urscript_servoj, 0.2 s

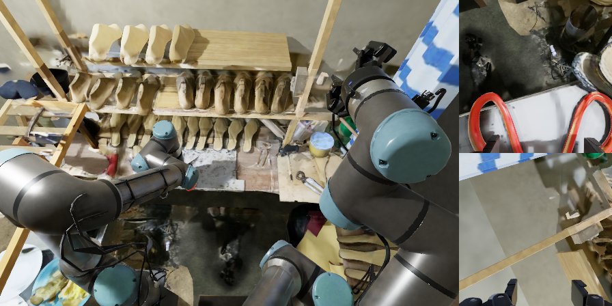R joints 54 -136 100 -121 -61 -75, 372 -252 690, 93 -8 -35, -28 47 -84, 59. L joints 64 -79 124 -136 -90 -8, 468 225 37, 0 0 -100, 31 95 0, 88. Camera -91 -33 1047, 56 4 -83, 4 -100 -1
servoj([0.9368, -2.3734, 1.7478, -2.1053, -1.0594, -1.3175]) # right
rq_move(82) # right
servoj([1.1245, -1.3739, 2.1717, -2.3649, -1.5759, -0.1314]) # left
rq_move(0) # left

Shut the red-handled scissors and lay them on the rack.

servoj([1.1263, -1.3652, 2.1756, -2.3776, -1.5759, -0.1320]) # left
